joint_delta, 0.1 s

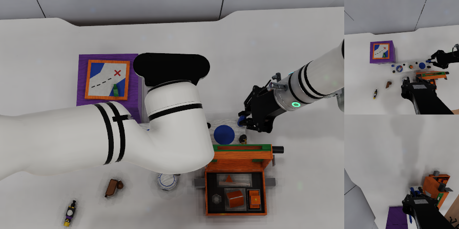R joints 67 104 -113 -21 83 67 98, 423 -84 77, 1 42 -91, -100 3 1, 13. L joints -90 -85 -19 -80 -85 61 107, 363 53 156, 17 -2 -99, -14 -99 0, 30. Camera 162 78 931, 31 -2 -95, -8 -100 0

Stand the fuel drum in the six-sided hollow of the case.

R500500500500500500500487 L484439494614481508523497
